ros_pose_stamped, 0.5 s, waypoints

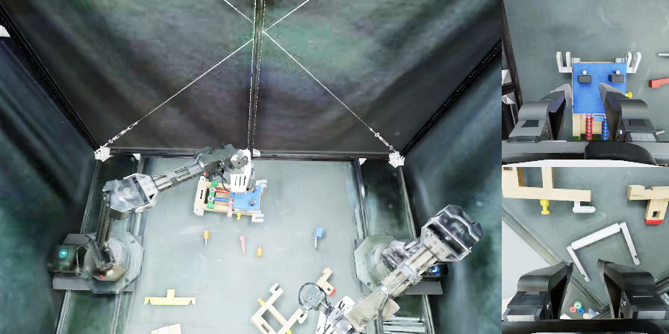R -199 -230 133, -6 9 -99, 73 -67 -10, 29. L 254 -2 139, -2 -27 -96, -100 9 0, 35. Camera -215 28 1236, 44 -2 -90, 1 -100 3
right_pose: {position: {x: -0.1989, y: -0.2298, z: 0.1335}, orientation: {x: -0.915, y: -0.401, z: 0.008, w: 0.051}}
right_gripper: {position: 0.0286}
left_pose: {position: {x: 0.2541, y: -0.0021, z: 0.1387}, orientation: {x: 0.666, y: -0.733, z: 0.094, w: 0.102}}
left_gripper: {position: 0.0348}

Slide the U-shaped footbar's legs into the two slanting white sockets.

right_pose: {position: {x: -0.2496, y: -0.2490, z: 0.0844}, orientation: {x: -0.836, y: -0.548, z: -0.010, w: 0.020}}
left_pose: {position: {x: 0.2540, y: 0.0000, z: 0.1447}, orientation: {x: 0.666, y: -0.733, z: 0.095, w: 0.102}}
left_gripper: {position: 0.0358}
